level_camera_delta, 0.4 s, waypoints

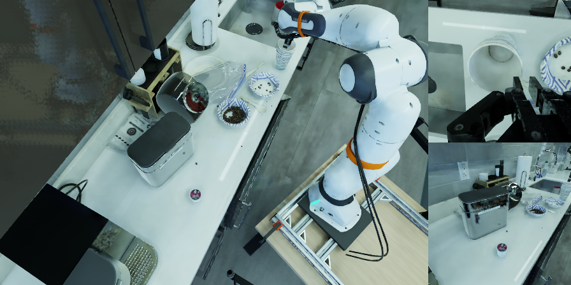R 327 913 966, -5 98 17, -39 14 -91, 17. Camera 1105, 0 89 46, 100 0 0

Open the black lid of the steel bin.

R420460390503476500501
